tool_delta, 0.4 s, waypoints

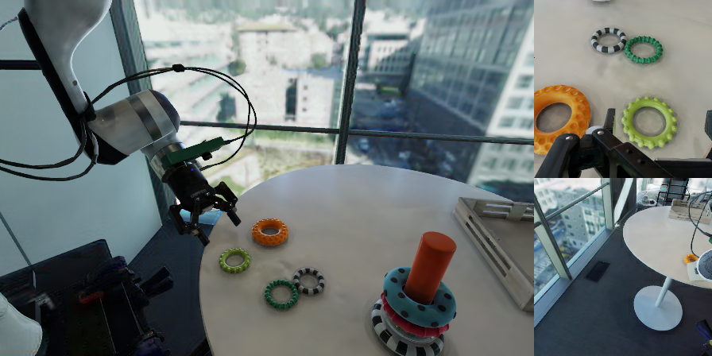R -93 368 440, 61 59 -54, -66 0 -75, 81. Camera 432, 0 47 88, 100 0 0

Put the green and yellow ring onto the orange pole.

R475499557500500500499
